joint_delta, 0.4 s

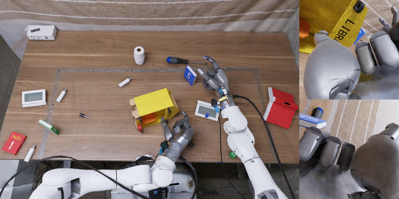R joints -50 -32 -19 -80 38 14 2, 662 -198 193, 47 85 24, -82 33 46, 95, tips -46 -113 235, -52 -223 235, -14 -149 134, 6 -152 126, 27 -156 120. L joints 21 28 94 -109 152 -14 -49, 477 -80 91, 95 31 0, 31 -95 0, 84, tips -53 122 235, -58 219 233, -9 137 132, 10 139 129, 36 142 125. Camera 108 25 1037, 43 -1 -90, -1 -100 0

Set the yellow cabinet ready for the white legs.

L490507491503487504517499i500500500
